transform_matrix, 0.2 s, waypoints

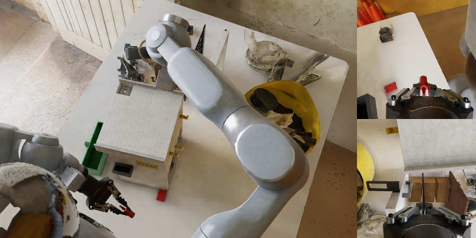R 606 51 218, 39 6 -92, -15 99 -1, 4. L 201 19 97, 5 -66 -75, -97 15 -19, 17. Camera 43 -229 1156, 40 22 -89, 47 -88 0
right matrix: -0.909 -0.154 0.387 0.606 -0.144 0.988 0.055 0.051 -0.391 -0.005 -0.920 0.218; gripper: 0.004
left matrix: -0.237 -0.970 0.047 0.201 -0.734 0.147 -0.663 0.019 0.636 -0.192 -0.747 0.097; gripper: 0.017

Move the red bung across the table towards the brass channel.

right matrix: -0.909 -0.154 0.386 0.606 -0.143 0.988 0.057 0.051 -0.390 -0.004 -0.921 0.218; gripper: 0.000
left matrix: -0.160 -0.986 0.051 0.203 -0.682 0.073 -0.727 -0.011 0.713 -0.151 -0.684 0.088; gripper: 0.000
